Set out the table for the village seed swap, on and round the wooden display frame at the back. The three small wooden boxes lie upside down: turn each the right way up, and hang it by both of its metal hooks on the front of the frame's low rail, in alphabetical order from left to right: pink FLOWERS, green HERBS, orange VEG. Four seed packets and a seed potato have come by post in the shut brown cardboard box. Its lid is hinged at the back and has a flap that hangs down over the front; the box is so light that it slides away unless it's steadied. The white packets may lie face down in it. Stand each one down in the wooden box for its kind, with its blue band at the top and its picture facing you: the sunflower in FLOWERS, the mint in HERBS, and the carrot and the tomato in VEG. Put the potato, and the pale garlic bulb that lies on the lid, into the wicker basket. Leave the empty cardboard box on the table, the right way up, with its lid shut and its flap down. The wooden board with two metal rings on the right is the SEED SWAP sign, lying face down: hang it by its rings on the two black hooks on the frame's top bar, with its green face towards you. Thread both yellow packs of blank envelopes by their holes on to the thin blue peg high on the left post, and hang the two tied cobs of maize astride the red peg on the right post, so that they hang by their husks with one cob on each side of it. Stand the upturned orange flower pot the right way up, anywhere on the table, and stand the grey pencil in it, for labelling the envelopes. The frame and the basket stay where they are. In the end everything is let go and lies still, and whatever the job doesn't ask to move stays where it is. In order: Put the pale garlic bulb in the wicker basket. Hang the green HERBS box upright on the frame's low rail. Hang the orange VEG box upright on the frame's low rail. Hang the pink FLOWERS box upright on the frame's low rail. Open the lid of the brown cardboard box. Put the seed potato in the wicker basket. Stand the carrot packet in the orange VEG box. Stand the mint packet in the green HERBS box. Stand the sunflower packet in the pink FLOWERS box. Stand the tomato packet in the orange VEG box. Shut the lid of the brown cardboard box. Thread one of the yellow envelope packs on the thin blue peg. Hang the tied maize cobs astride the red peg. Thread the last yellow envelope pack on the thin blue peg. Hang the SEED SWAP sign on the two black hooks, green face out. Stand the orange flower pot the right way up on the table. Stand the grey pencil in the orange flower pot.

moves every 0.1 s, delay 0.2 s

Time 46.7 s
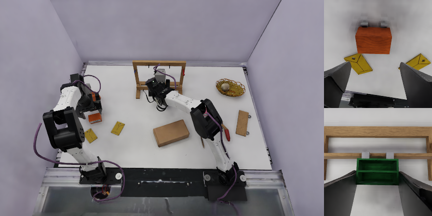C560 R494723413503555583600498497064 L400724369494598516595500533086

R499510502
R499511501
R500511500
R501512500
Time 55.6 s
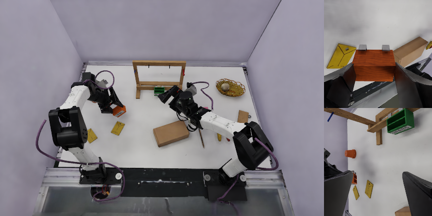C560 R503702382456542579563577494083 L439716375554581524576442527064

R503479484500497522500 L543467505509501478490
R503478483500497522500 L545464506509501477490
R503476483501496524500 L546463507510501475490
R504480484501496521500 L541464506510501477490
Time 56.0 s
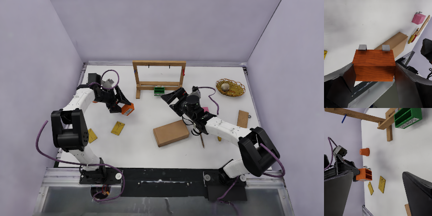C560 R504698378450535579548587492083 L451713375566570526565429526064

R505478483501497522505 L544462506510502476490
R504476482501497523505 L546459507511502475490
R504477482501496521500 L541460506511502477490
R505477483501496521500 L543458505511503476490
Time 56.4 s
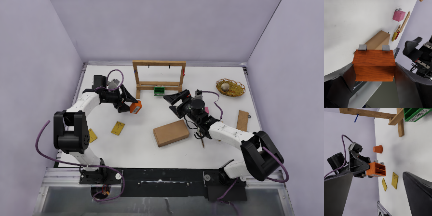C560 R506695374444526579531595491086 L462709376577557529551418525064

R505477484501497521500 L543455506512503475490
R505481485501497518500 L538457505512503477490
R503484487501497514500 L540456503513503477490
R502485490502497511500 L537458504512503478490
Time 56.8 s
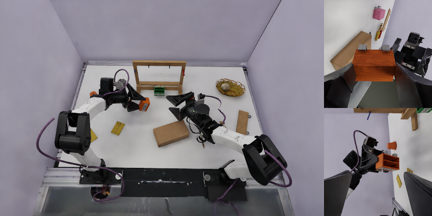C560 R507691371440517578514598490088 L474705378586541531535409523064

R502488491502497508500 L535461503511503479490
R503492492502497506500 L526469502509503483490
R502494493502497504500 L521473501508502485490
R502495493502497503500 L517474501508501487490
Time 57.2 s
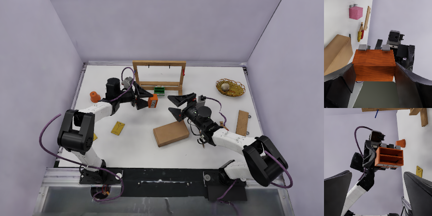C560 R507689370439511578505599490088 L485698379592524532519403518064

R502496494502498502500 L517476500508502488490
R502497494502498501500 L516480499508501490490
R502497495 L513482500507500491490
R501497496 L511484500507500492490
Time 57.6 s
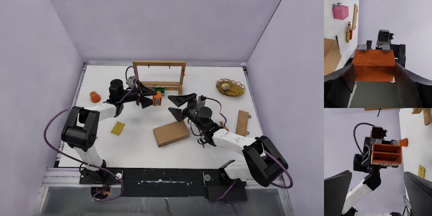C560 R508688369438510578503599490088 L490694380594513531508402516064

R500498498 L509485500507499494490
L508486501506499494490
L509486501506499494490
L507488501506499495490
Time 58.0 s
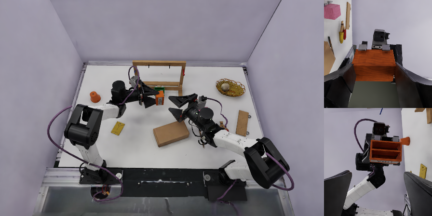C560 R508687368437508577502600492088 L493692379595507530503401514064

L505489501505499496490
L503488500506499497490
L502488500506499497490
L502489500506499497490
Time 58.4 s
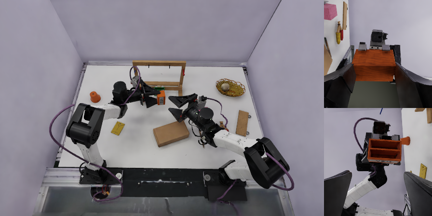C560 R508687368437508577502600492088 L495692379595505530501401514064

L502490500506499498490
L502492500505499498490
L501494500503499499490
L500496500
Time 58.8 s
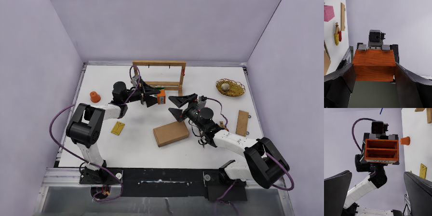C560 R508687368437508577502600492088 L495690380595503531499401511064

hold
hold
hold
hold
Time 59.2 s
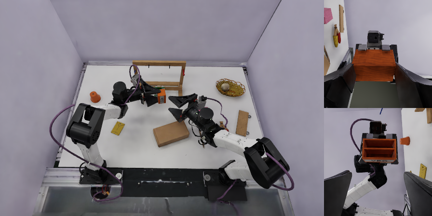C560 R508687368437508577503600492088 L495689380595501532498400509064

R496502504
R493502508499499500500
R488503514
R484499518501498501500
R483491519503499503500
R484485517505498504500
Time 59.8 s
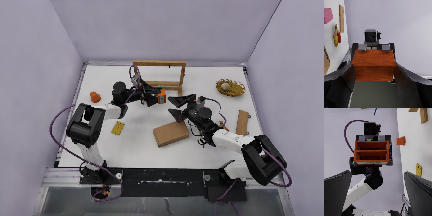C560 R507691369437512577505599489088 L495690380595501532498400509064

R486483514505498504500
R488483513505499504500
R487485511504498503500
R487486511504498503500 L501500497
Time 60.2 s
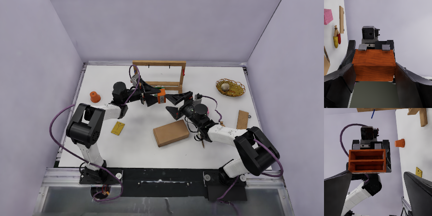C560 R504692374437512577505599489088 L495689380594501533498400509064

R489486510504498503500 L502500495
R489487509504498503500 L503501493501504500490
R489487509504498502500 L505500492501505500490
R489486508503498502500 L505500491501505500490
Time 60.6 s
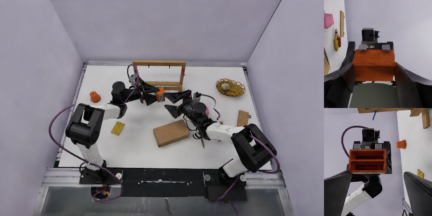C560 R503692376437511577504599489088 L494689382593501536498401510064

R490487507503498502500 L506500490501505500490
R491487506503498502500 L507500489502506500490
R491487506503498502500 L507500489502506501490
R491487505503498502500 L507500489502506501490
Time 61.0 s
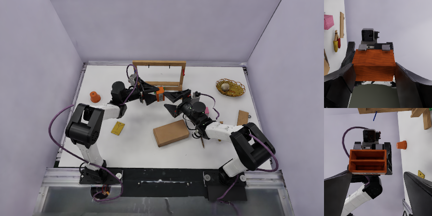C560 R502692377437510577504599490088 L493689383593501538497401511064

R491487505503498502500 L507500488502506501490
R492487505503498502500 L507500488502506500490
R491487505503498502500 L507500488502506500490
R496487500503498502500 L507501488502507500490
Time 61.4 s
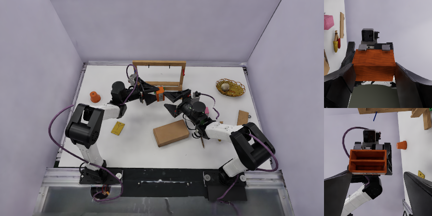C560 R502692377437510577504599490088 L493689383593502538497401511064

R499487496503498502500 L507501488502507500490
R499487496503498502500 L507500488503507500490
R501487493503498502500 L507501488503507500490
R503489491502498502500 L506501489502506501490
R505491490 L506502491502505501490
R505491491 L504503493501504501490
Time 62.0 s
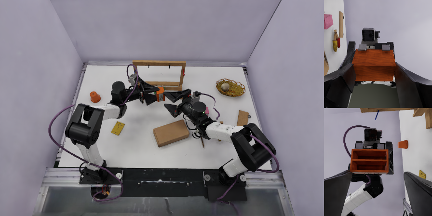C560 R502691376436509576504600491088 L494689382593501536497401510064

R505492493 L502503497
R505492494 L500502499
R506492495 L499502502
R505493497 L498502504
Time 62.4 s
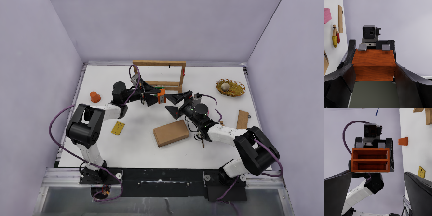C560 R503690373435509575504600491088 L496689379595501531498400509064

R504496498 L493501513498493500490
R503499499 L492501516498492500490
R503499499 L493501514498493500490
R503499500 L494501513498493500490
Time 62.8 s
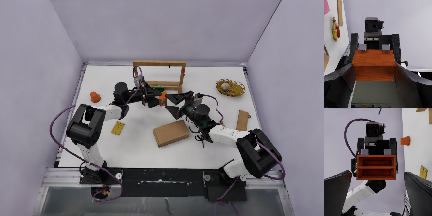C560 R504688372435507575503600493088 L498689376597501525499400507064

R502499500 L495501511498494500490
R502499500 L497501507498496499490
L499500503
hold
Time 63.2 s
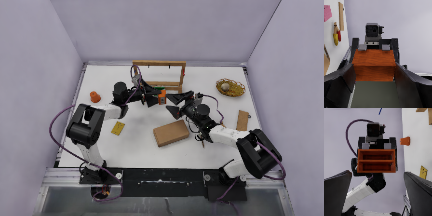C560 R504688372435507576503600493088 L496689379595501530499400508064

hold
hold
hold
R497500503
